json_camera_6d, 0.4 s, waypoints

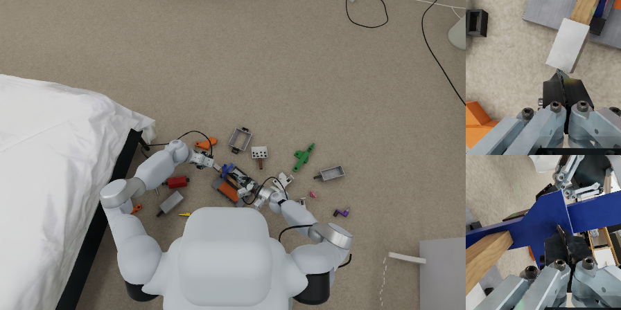R -21 95 1423, -82 -45 35, 5 -67 -74, 0. L -105 50 1494, 49 22 84, -31 95 -7, 0. Camera 1495, 0 -34 -94
{"right": {"position": [-0.021, 0.095, 1.423], "rotation": [-0.571, 0.592, -0.570, 0.050, -0.667, -0.743], "gripper": 0.000}, "left": {"position": [-0.105, 0.050, 1.494], "rotation": [0.815, 0.226, -0.533, -0.310, 0.948, -0.072], "gripper": 0.000}}

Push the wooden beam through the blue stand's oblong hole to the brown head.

{"right": {"position": [-0.020, 0.096, 1.423], "rotation": [-0.571, 0.591, -0.570, 0.051, -0.668, -0.742], "gripper": 0.000}, "left": {"position": [-0.089, 0.065, 1.488], "rotation": [0.815, 0.227, -0.533, -0.310, 0.948, -0.071], "gripper": 0.000}}
